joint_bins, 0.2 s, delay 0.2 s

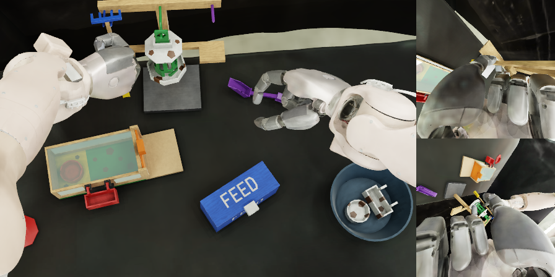R joints 127 -53 -52 105 -37 -7 -5, 481 -118 246, -5 68 -73, -98 11 16, 31, tips -46 -77 199, -43 -116 199, -22 -78 97, -3 -80 91, 16 -86 80. L joints 121 -10 -77 65 -134 -45 -14, 640 129 206, 79 0 -62, 2 -100 3, 4, tips -38 89 190, -38 102 190, -25 79 98, -3 80 93, 15 86 83. Camera 169 10 1055, 32 -4 -95, -12 -99 0

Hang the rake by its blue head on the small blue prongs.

128 128 128 128 128 128 128 89 128 128 128 128 128 128 128 128 128 128 128 128 128 128 128 125 128 128 127 126 128 126 0 128 128 128 128 128 128 128 128 128 128 128 128 128 128 128
